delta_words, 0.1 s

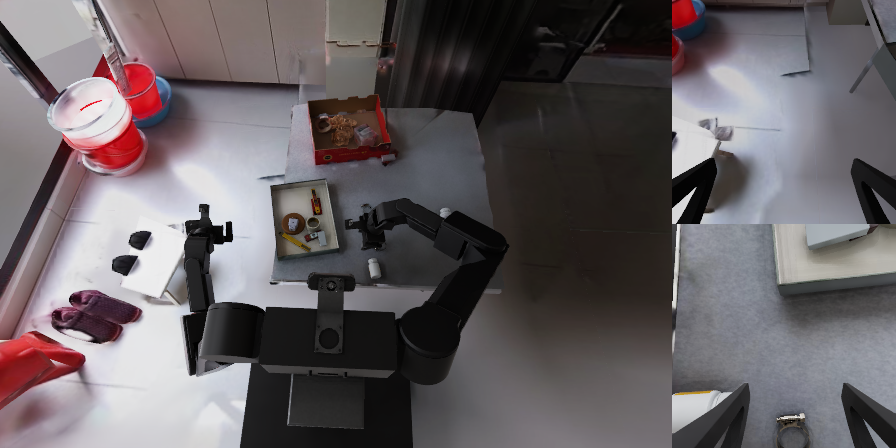R 105 1190 570, -36 93 -4, -9 1 100, 65. L -394 1155 609, 0 62 78, 100 3 -2, 99. Camera 1255, 1 88 47, 100 -1 0

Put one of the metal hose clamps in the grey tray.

R right 43 away 7 tipaway 1 ccw 3 tipright 1 open 1 L right 0
